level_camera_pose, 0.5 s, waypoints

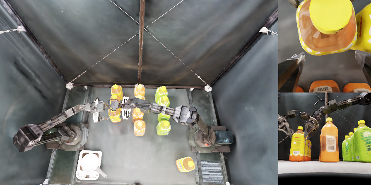R -114 1099 370, -48 88 2, 1 -2 100, 69. L -197 1102 362, 73 68 8, -6 -5 100, 69. Camera 1251, 2 90 43, 100 -2 0
R472775342452588502501498600069 L451776340573568508494495600069

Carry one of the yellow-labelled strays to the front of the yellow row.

R474771340454589501499498600069 L449774339571570506494497600069
